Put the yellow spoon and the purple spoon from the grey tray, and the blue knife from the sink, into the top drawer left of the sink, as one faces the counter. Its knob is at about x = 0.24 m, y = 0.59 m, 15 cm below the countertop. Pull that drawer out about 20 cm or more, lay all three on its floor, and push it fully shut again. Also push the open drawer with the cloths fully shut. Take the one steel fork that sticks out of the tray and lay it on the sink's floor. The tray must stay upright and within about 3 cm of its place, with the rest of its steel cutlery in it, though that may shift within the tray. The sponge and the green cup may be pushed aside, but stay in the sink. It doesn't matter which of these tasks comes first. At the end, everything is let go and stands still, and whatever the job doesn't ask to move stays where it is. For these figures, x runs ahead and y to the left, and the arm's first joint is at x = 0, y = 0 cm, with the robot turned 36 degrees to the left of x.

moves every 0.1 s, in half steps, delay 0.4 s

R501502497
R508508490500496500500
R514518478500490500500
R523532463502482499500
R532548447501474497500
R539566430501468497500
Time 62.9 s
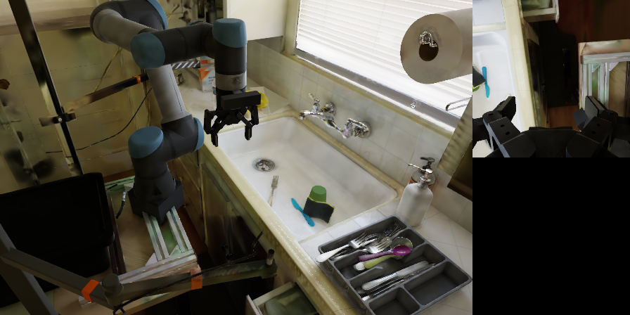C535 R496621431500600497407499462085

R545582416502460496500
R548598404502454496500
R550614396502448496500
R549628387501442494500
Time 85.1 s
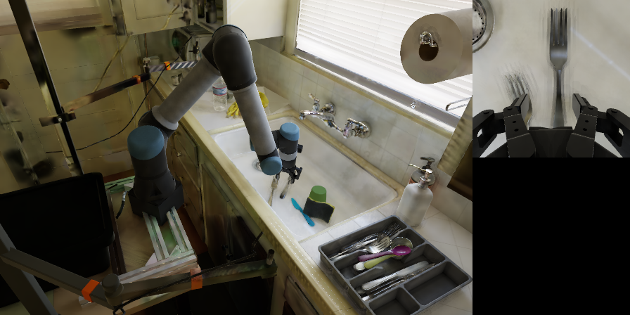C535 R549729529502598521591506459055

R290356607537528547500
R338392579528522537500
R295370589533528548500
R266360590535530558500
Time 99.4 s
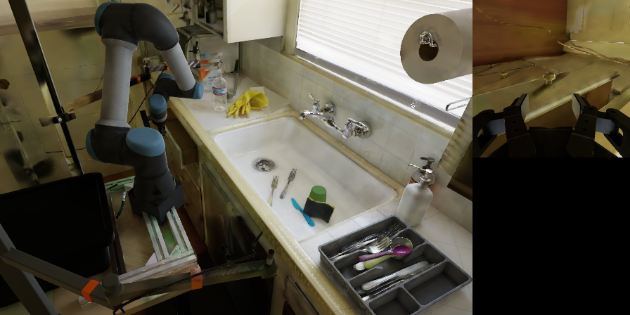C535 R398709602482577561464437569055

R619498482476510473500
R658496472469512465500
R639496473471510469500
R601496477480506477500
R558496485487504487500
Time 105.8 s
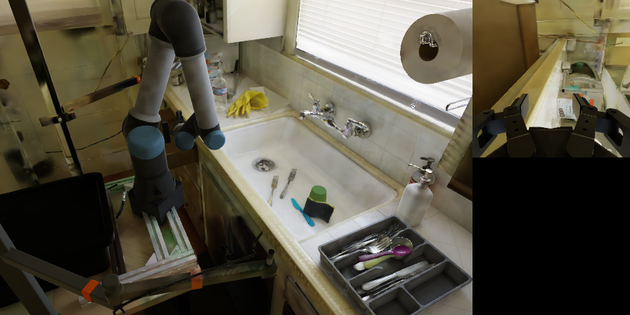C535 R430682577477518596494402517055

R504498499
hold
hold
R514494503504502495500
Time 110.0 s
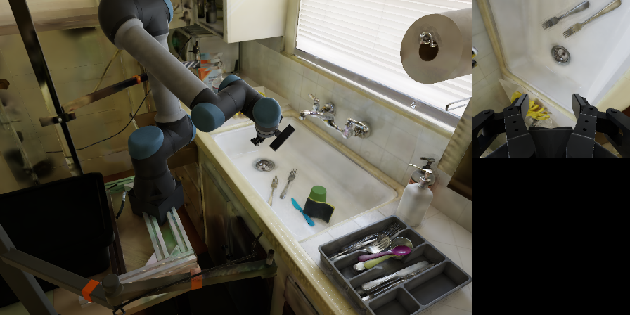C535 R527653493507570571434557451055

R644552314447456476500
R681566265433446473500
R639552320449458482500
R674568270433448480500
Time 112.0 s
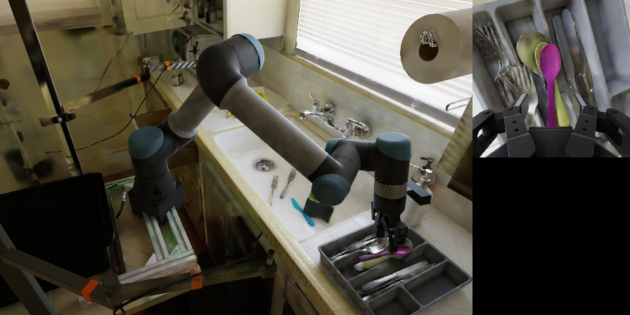C535 R603678393514597481512479403055

R498506501
hold
hold
hold
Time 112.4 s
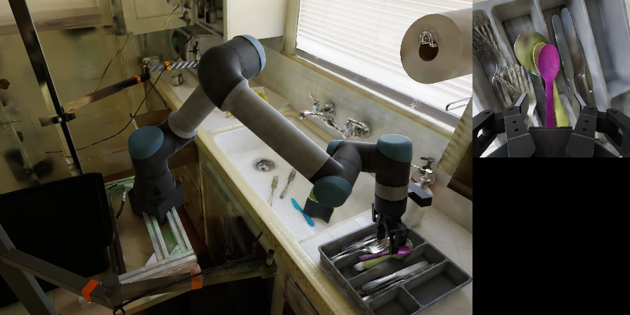C535 R603679392513597481512479403055

hold
R500502500500500500463
R502506499500500500463
R502508499500500500463
R503512498
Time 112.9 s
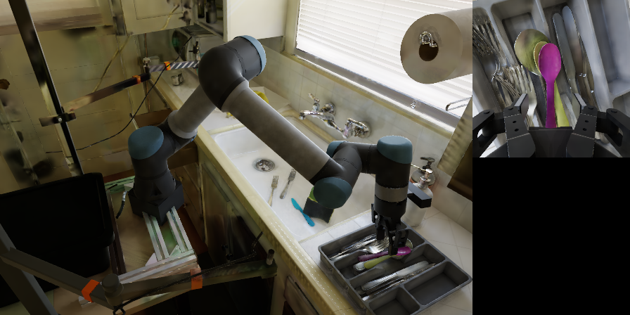C535 R603679393513597481512479403055

R503512498499500503477
R503512498499500503491
R503510498
R502510496
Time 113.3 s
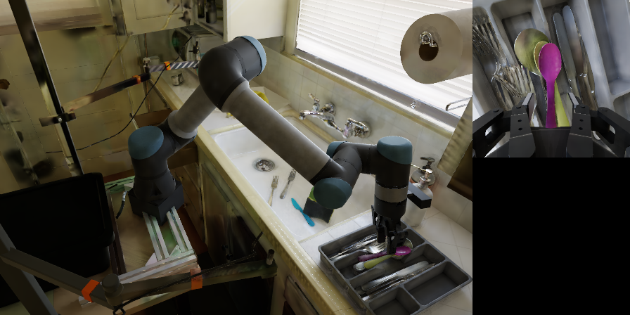C535 R603680393512597481512480403028

R502508496
R502508496
R502508496
R502508496
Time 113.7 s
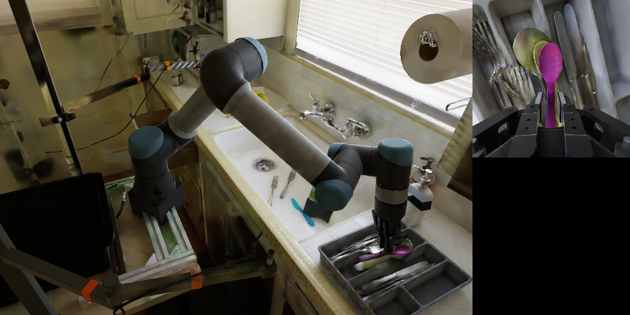C535 R603682392511598481513480403018

R502508496498500501500
R502506496
R502506496
R503506498
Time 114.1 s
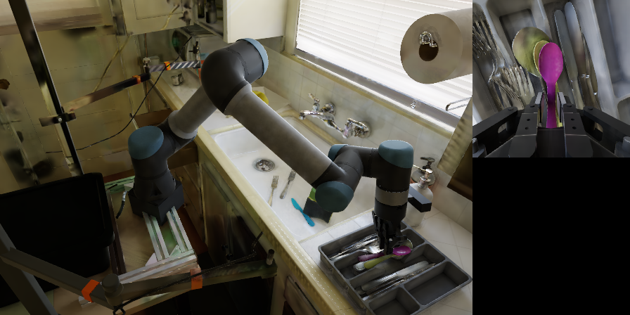C535 R603683392511598481513480403018

R503508498
R503506498499500503500
R503504498
R503502498
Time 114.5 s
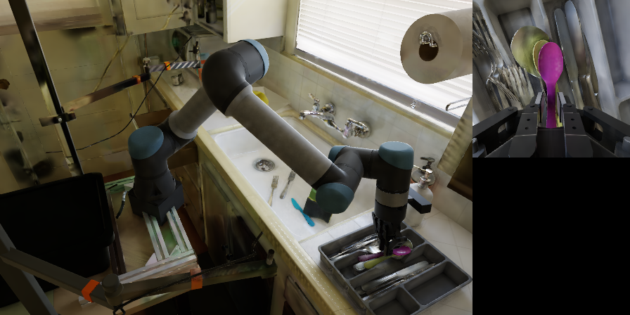C535 R603684392511598481513480403018

hold
hold
R502500499500500500482
R502500499499500498482
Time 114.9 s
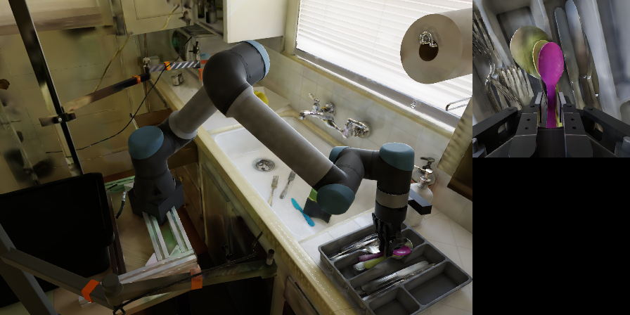C535 R603684392510598481513480403018

R500500500499500498482
hold
R498500501500500500489
R498500501500500500489
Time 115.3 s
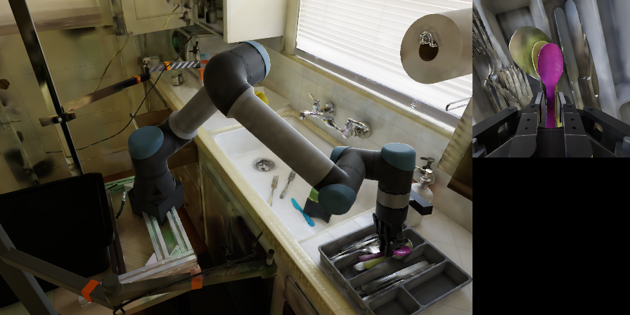C535 R604685392509598481513479403018

R498500501500500500489
hold
R498480504501490502490
R493440512501470502490
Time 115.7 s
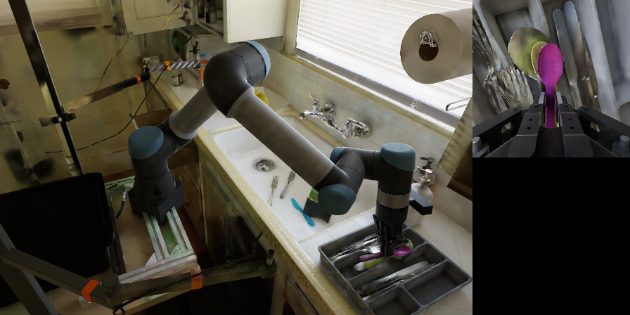C535 R604684391510597480513479403011

R489398520501450502490
R489386520500444500490
R490404514499456498490
R494432509501470497490
R495458503501484497490
R497476499500492500490
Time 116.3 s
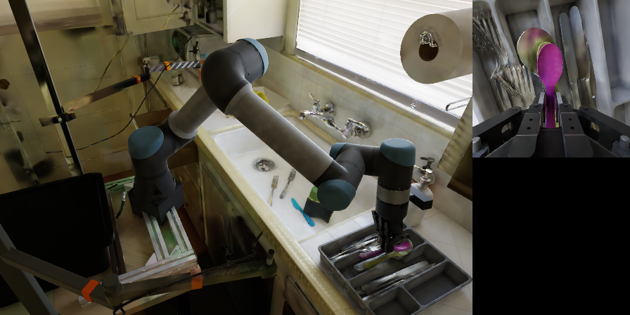C535 R603678393511598482526480406011

R497484499
R499488498
R501488497
R501490497
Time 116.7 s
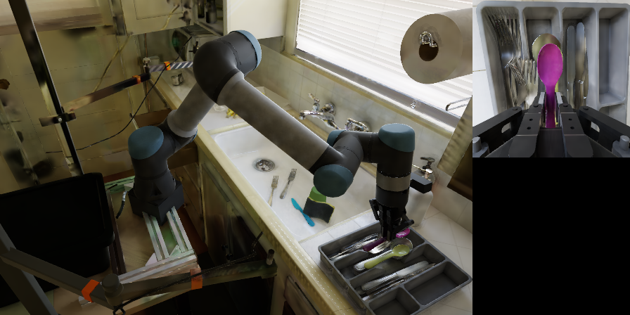C535 R603671395514598484537480409011

R501494497
R501496497
hold
hold
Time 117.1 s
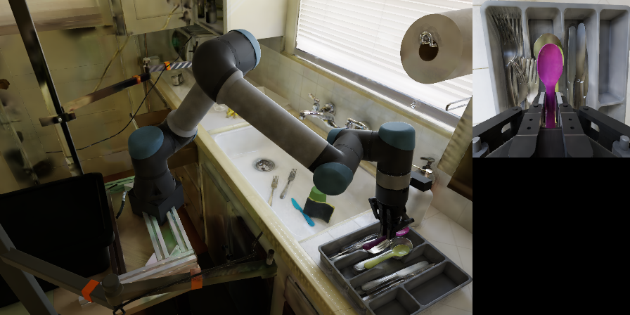C535 R602670395514598484538480410011

hold
hold
R499502523502498499490
R494496584507492500490
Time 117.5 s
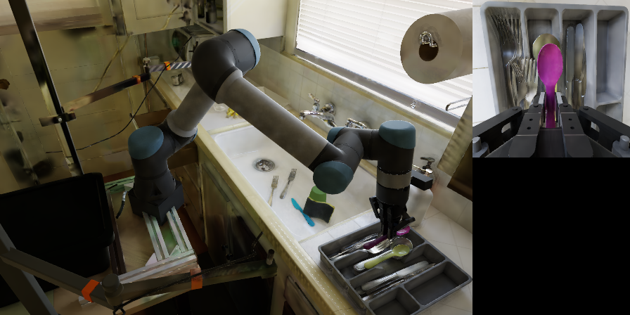C535 R602669394514598484538479410011

R479490679514484503490
R453484789523474509490
R454486759520478508490
R460492700516482506490
R424490758521476510490
R436494701516482509490
R375490803525472515490
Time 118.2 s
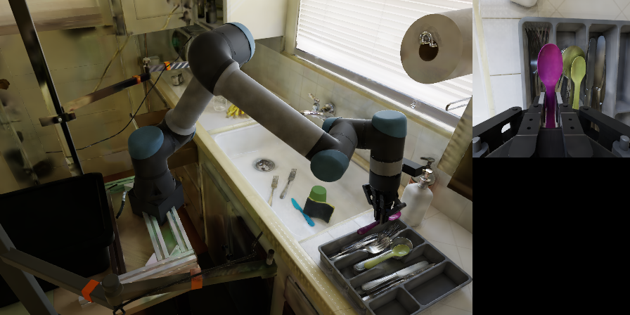C535 R600667416514599490544485412011

R393494745521476513490
R413496688517482510490
R351498757520474515490
R376500701516480513490
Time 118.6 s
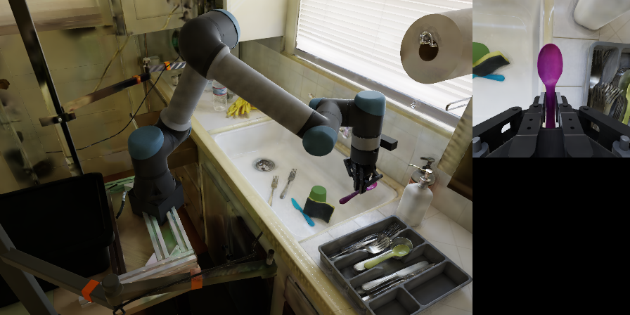C535 R593666443511599498552493415011

R284502790524470520490
R320502729520476518490
R357504673515482514490
R283508714519474521490
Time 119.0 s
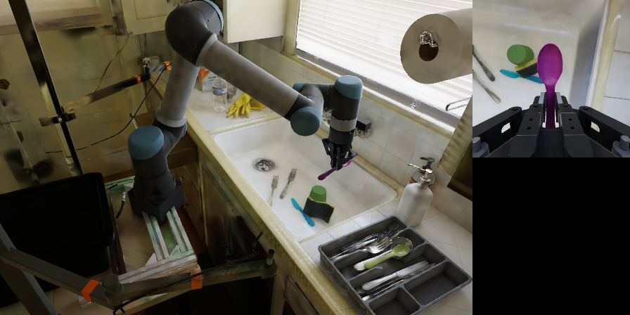C535 R579665472506600507560502420011

R324508664514480517490
R223514718520470525490
R274514669515476521490
R324512625511482517490
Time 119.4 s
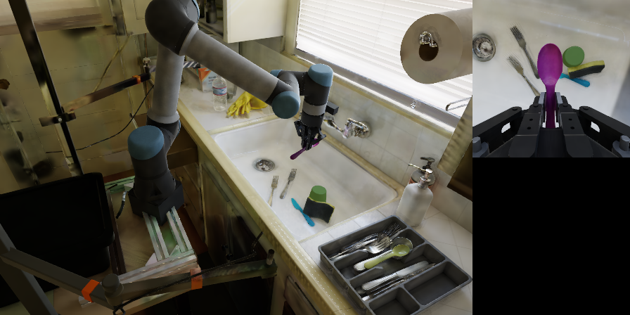C535 R559665498498599515567512426011

R260518637513478523490
R310516601510482518490
R227526621512476525490
R280522590509480520490
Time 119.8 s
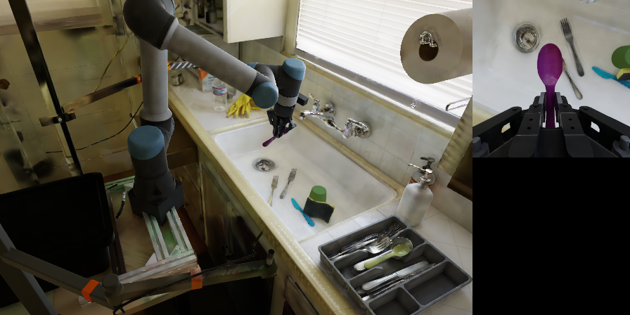C535 R532666521488597521572523435011

R230530590509476528490
R293524562507482522490
R267528555507480524490
R274528541506482523490
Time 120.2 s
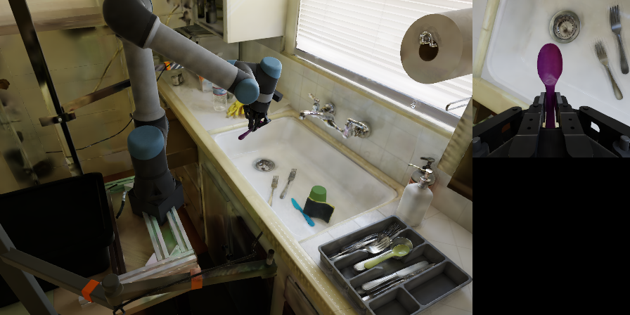C535 R506667534478595524575532442011

R305526529504484519490
R357520518503490515490
R409514509501494509490
R449510503502496506490
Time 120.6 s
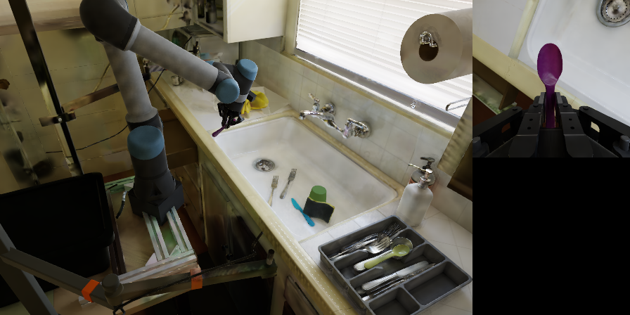C535 R479670542468591525576540450011

R472506502
R484506501
R490504500
R493504500
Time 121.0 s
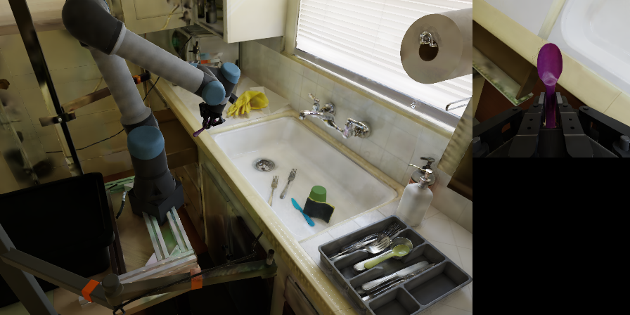C535 R463672544462589524576545453011

R496502501
hold
hold
R498504508501494497490
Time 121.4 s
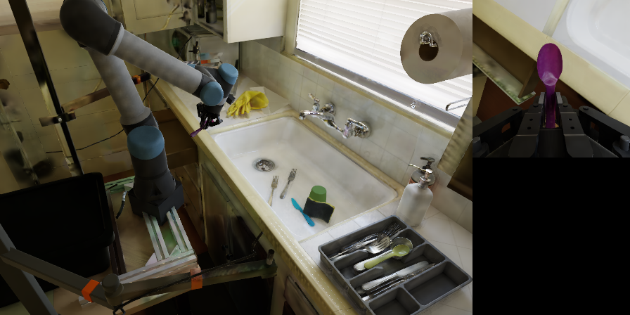C535 R461672544461589524576546454011

R488516528505480494490
R467534559514456488490
R439554595522430483490
R402574625531404479490
R360592646539384476490
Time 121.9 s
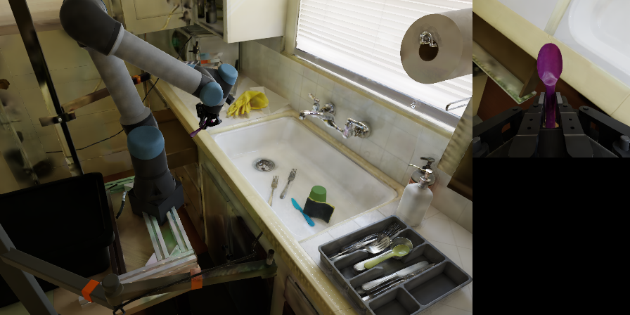C535 R461673545461589524577546455011

R319604653546368476490
R347582617538396481490
R323586606539394483490
R308586588539394486490
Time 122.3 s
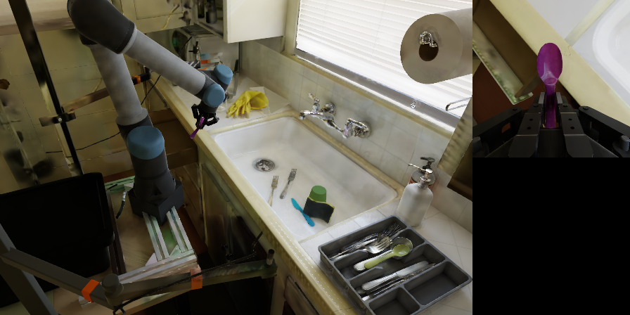C535 R453680557461590521589542486011

R296586574540394487490
R304580557536402490490
R339564537530424491490
R391544521521448495490
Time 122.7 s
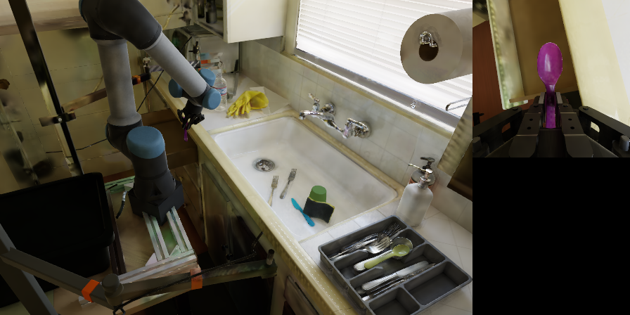C535 R432690572459590517587533536011

R435526511513470498490
R467514505506484498490
R485508503503494501490
R494504502
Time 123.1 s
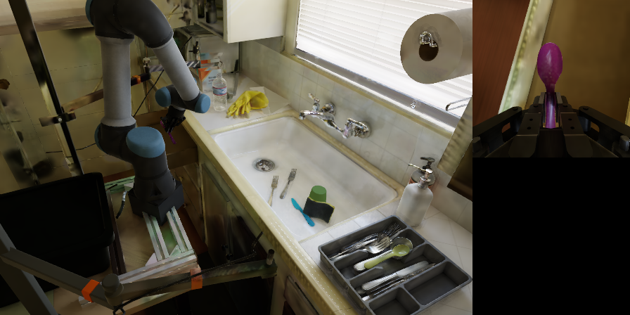C535 R410699579457589514568522570011

hold
hold
hold
hold
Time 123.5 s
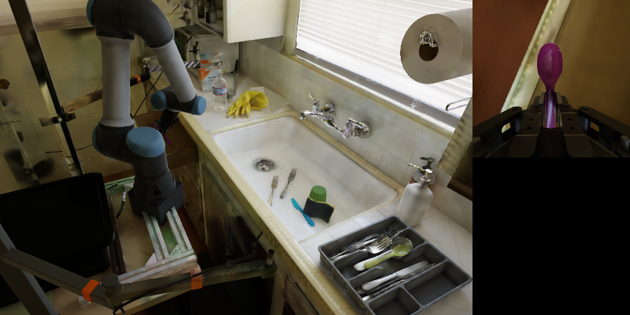C535 R406701579457589513563519575011

R505514511500494493490
R515550536500476478490
R522602572500454457490
R523654608500432437490
R517692631501418424490
R505700635501416424490
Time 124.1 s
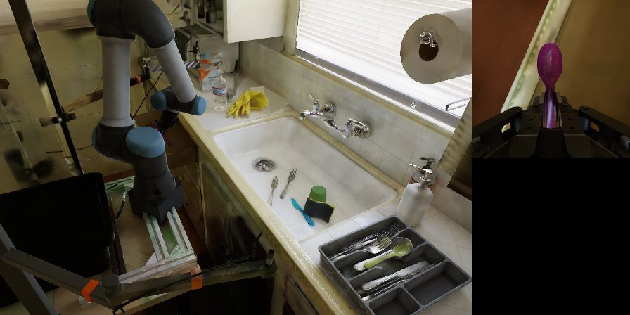C535 R406702580458590513562519576011

R496672614502430436490
R494622579501452456490
R494574548501470473490
R496538527501484484490
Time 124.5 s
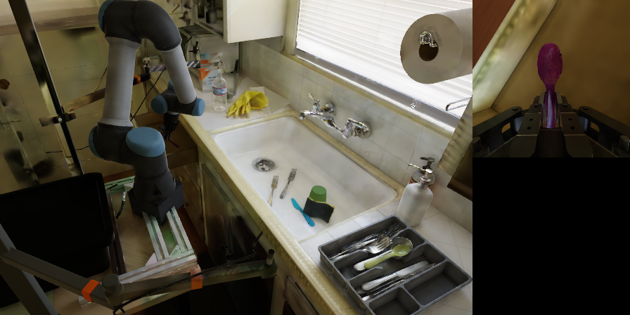C535 R409721592480598504542505591011

R499518513502492492490
R500506507
R501502504
hold
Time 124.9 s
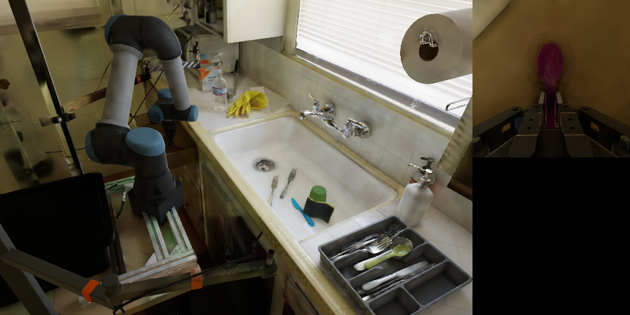C535 R408735601497600502523499597011

hold
hold
R500498500498502501523
R500498500498502501523
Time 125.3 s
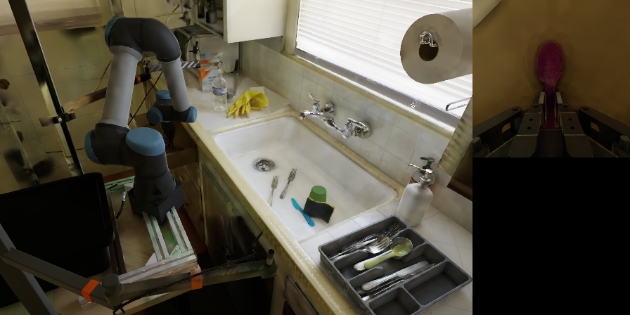C535 R408736602499600502521498598011

R500498500498502501523
R500498500500500500523
R500498500500500500514
hold
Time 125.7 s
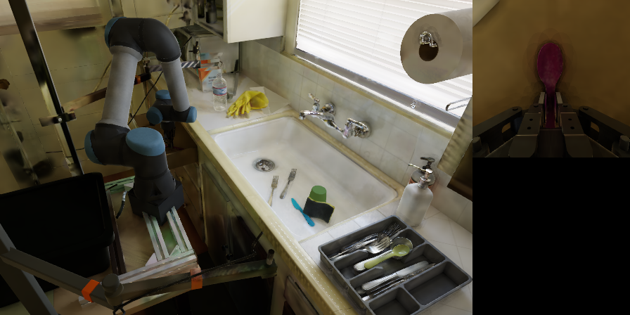C535 R408736602499600502521498598011

hold
R506482484501502504500
R515448441497506514500
R521404382495514528500
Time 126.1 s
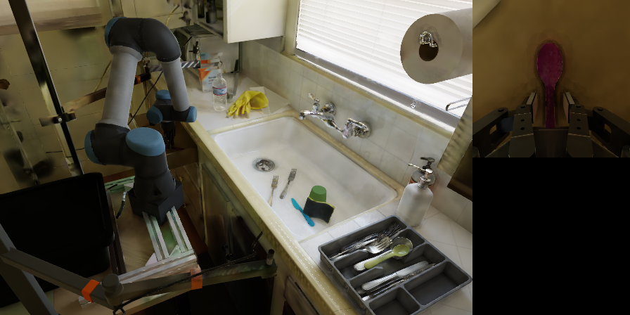C535 R408736602499600502522499598034

R516374329494520541500
R504364304494524545500
R493384323497522541500
R490420371498516528500
R489454420498510518500
R492476457500504510500
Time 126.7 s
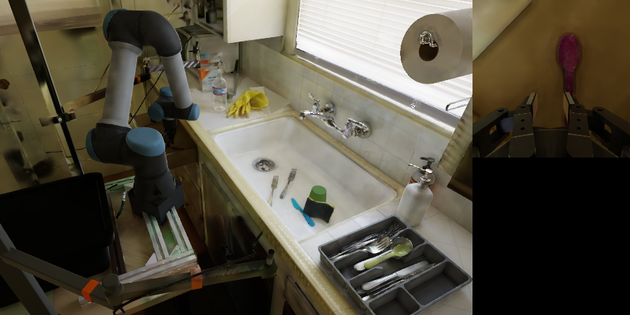C535 R410724588487599500527504596034

R495490479
R498496489
R498498494
R499500496
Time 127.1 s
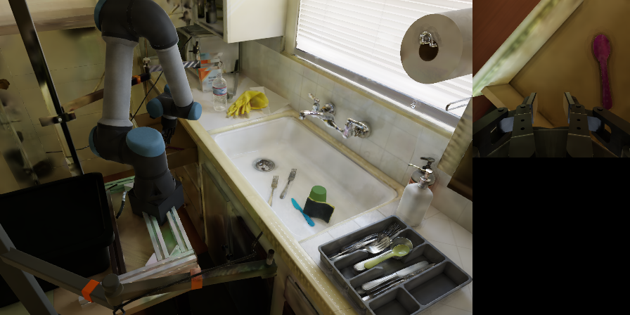C535 R409715573475597500533508594034

hold
hold
hold
R513492498
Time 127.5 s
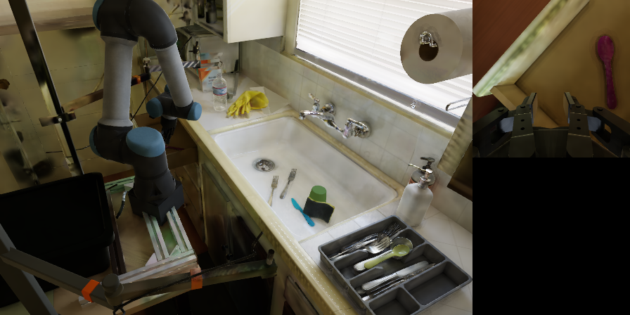C535 R409714572474597501533508594034

R548470489502504499500
R593438470503506498500
R640408443506510498500
R671386410508512497500
R681376379509512496500
R671380357509514496500
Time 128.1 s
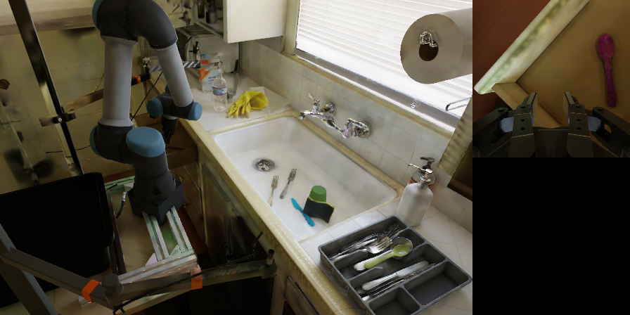C535 R412712571474597501534508594034

R645396350509514496500
R610418360508512497500
R574442389505510497500
R543466425503506498500
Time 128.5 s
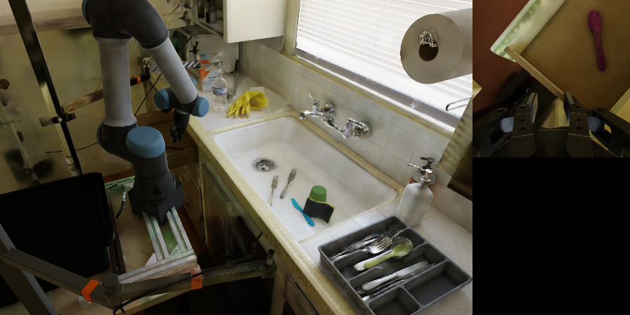C535 R433698560475597506538504592034

R523482455
R511492478
R505496489
R501498494
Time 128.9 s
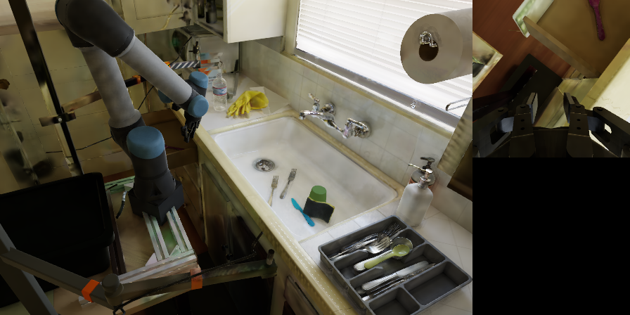C535 R445688544477597510543501590034

R501500497
hold
hold
hold
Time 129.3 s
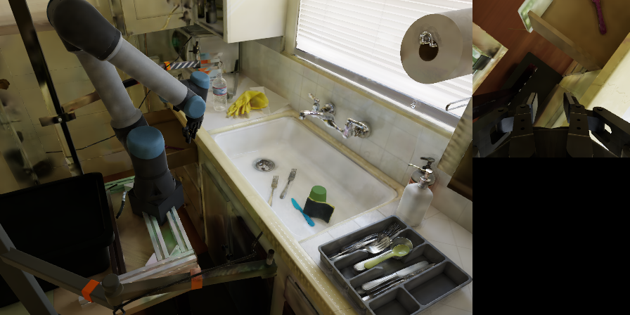C535 R447687542478597511543500590034

R516500501500502500500
R560494503501510497500
R627488498500522493500
R706480483498538487500
R784474454498552482500
R742480453499544484500
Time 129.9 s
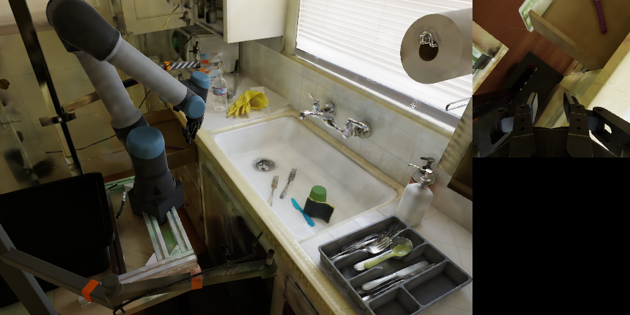C535 R448687541478597510544500590034

R784478413498552482500
R713486425498538487500
R755486377496548483500
R692490398497536488500
